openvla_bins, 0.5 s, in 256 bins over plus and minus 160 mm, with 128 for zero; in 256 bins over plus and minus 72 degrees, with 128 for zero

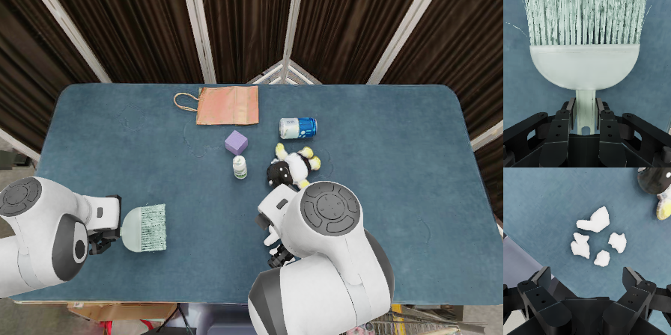R 92 169 645, 0 37 93, 71 -65 26, 85. L -365 168 762, 0 38 93, 12 92 -37, 22. Camera 849, 0 -38 -93

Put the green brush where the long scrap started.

128 128 129 128 128 128 254 127 128 128 128 128 128 1
